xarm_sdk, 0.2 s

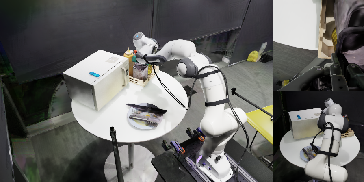R 810 -69 185, 26 -43 -86, 85 52 -1, 7. Camera -372 732 1031, 67 -39 -63, -50 -86 0
arm.set_servo_cartesian([810.2, -69.0, 184.9, -179.6, 30.3, 121.5])
arm.set_gripper_position(71)

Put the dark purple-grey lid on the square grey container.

arm.set_servo_cartesian([821.5, -58.2, 183.3, -180.2, 30.0, 120.6])
arm.set_gripper_position(0)
